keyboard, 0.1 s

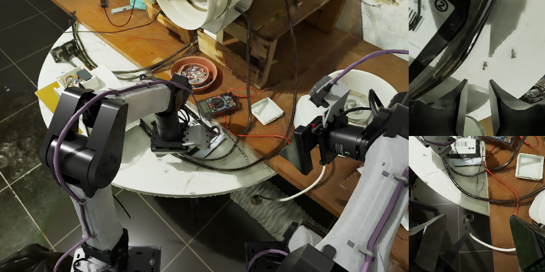R 202 487 319, -58 51 64, 74 0 67, 87. L -122 686 413, 2 100 -1, -5 -1 -100, 28. Camera 697, 0 83 56, 100 0 0

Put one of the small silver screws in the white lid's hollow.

L> a1 f1 s1 e2
